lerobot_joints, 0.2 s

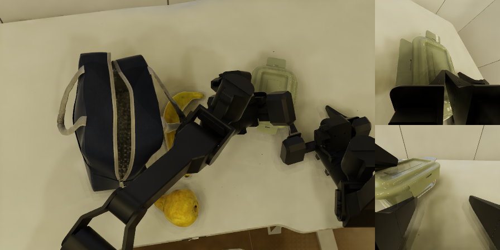R joints -8 124 31 77 -16 -4, 440 -320 23, 95 15 -27, 16 -99 -1, 86. L joints -47 154 128 -2 7 -41, 469 -228 75, 50 -72 -48, -39 -68 62, 0. Camera 50 1 923, 41 -6 -91, -14 -99 0
{"right_j1.pos": -7.8, "right_j2.pos": 124.4, "right_j3.pos": 30.7, "right_j4.pos": 77.4, "right_j5.pos": -16.2, "right_j6.pos": -4.0, "right_grip.pos": 100, "left_j1.pos": -46.8, "left_j2.pos": 154.0, "left_j3.pos": 127.5, "left_j4.pos": -2.5, "left_j5.pos": 7.5, "left_j6.pos": -41.0, "left_grip.pos": 0}

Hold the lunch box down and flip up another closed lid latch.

{"right_j1.pos": -8.1, "right_j2.pos": 122.9, "right_j3.pos": 30.4, "right_j4.pos": 76.7, "right_j5.pos": -16.5, "right_j6.pos": -3.7, "right_grip.pos": 100, "left_j1.pos": -46.9, "left_j2.pos": 154.9, "left_j3.pos": 127.8, "left_j4.pos": -3.4, "left_j5.pos": 7.5, "left_j6.pos": -41.1, "left_grip.pos": 0}
